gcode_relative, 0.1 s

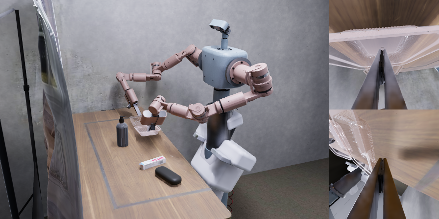R 409 -451 52, -28 53 -80, -5 -84 -54, 0. L 423 -180 45, 5 -59 -80, 99 -6 10, 0. Camera 995 1671 889, -33 -88 -34, -94 35 0

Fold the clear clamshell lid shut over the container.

T1 G91 G1 X0.0 Y1.2 Z-1.8 A1.0 B0.1 C0.1 S0.0
T2 G91 G1 X0.0 Y-0.2 Z-2.0
